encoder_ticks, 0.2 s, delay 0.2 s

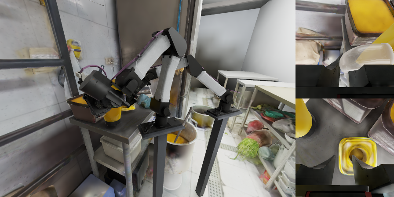R joints 66 144 123 -22 -15 -13, 224 365 645, 4 75 -66, 100 -7 -1, 40. L joints 106 75 34 -3 62 31, 56 537 710, 75 57 -33, 64 -75 16, 15. Camera -411 456 929, 88 -32 -36, -34 -94 0
2799,3685,3444,1798,1872,1902,40,3257,2904,2439,2010,2754,2403,15

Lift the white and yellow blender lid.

2800,3702,3418,1837,1877,1901,40,3257,2904,2440,2010,2754,2403,0
